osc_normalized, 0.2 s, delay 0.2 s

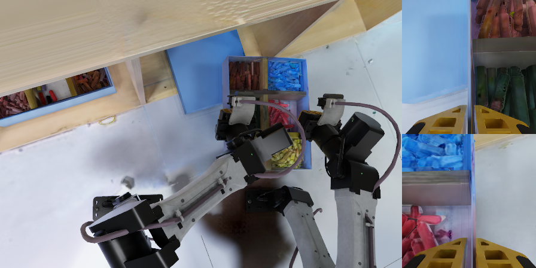R 261 -271 142, 69 0 -72, -1 -100 0, 4. L 263 -43 134, 70 0 -72, 0 -100 0, 4. Camera 137 154 784, 10 -18 -98, -2 -98 18

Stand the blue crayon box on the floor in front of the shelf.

[-0.005, -0.165, -0.013, -0.002, 0.001, -0.006, 1.00, 0.005, -0.163, -0.002, 0.001, 0.001, -0.016, 1.00]
